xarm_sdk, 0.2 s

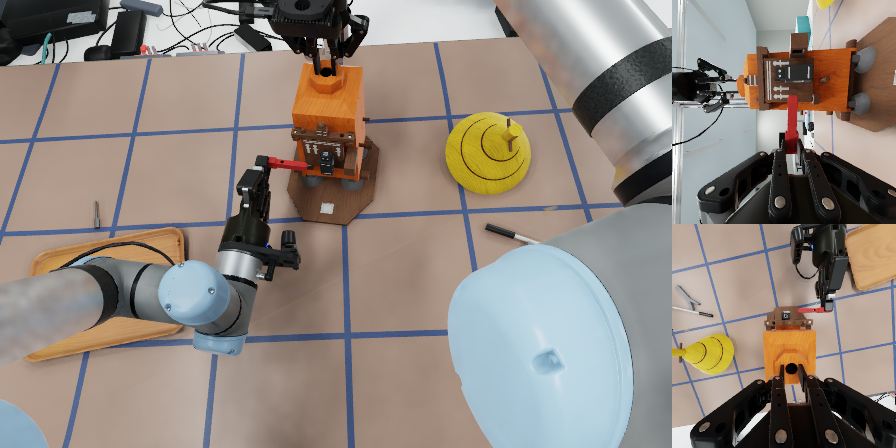R 679 10 291, 1 -1 -100, 18 98 0, 25. L 586 133 156, 99 -17 2, 2 2 -100, 20. Camera 166 -19 798, 42 4 -91, -3 -100 -5
right.set_servo_cartesian([678.7, 10.4, 290.6, -179.8, 0.5, 169.4])
right.set_gripper_position(238)
left.set_servo_cartesian([586.5, 132.9, 156.4, -88.9, 1.1, -99.7])
left.set_gripper_position(190)

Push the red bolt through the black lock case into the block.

right.set_servo_cartesian([677.9, 11.1, 286.6, -179.6, 0.1, 169.5])
right.set_gripper_position(236)
left.set_servo_cartesian([588.8, 126.6, 152.5, -89.3, 0.7, -99.7])
left.set_gripper_position(3)
